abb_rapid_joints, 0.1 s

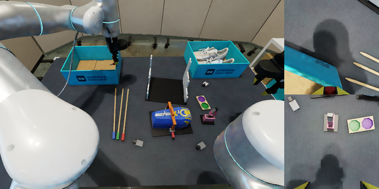R joints -93 126 15 119 -81 -12 -4, 507 -503 293, 0 0 -100, 100 -2 0, 61. L joints 117 53 5 85 67 16 -52, 837 194 183, 0 0 -100, -92 -40 0, 13. Camera 141 35 736, 61 -2 -79, -3 -100 0
T_ROB_R: MoveAbsJ [-93.4,126.4,15.5,119.4,-81.2,-11.7,-4.1], vmax, fine, tool0;
T_ROB_R: g_MoveTo 60.8;
T_ROB_L: MoveAbsJ [117.1,53.0,5.3,85.3,66.7,16.2,-52.2], vmax, fine, tool0;
T_ROB_L: g_MoveTo 13.3;

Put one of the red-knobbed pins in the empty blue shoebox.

T_ROB_R: g_MoveTo 61.8;
T_ROB_L: MoveAbsJ [110.7,51.6,10.7,76.7,69.7,16.1,-36.8], vmax, fine, tool0;
T_ROB_L: g_MoveTo 0.0;
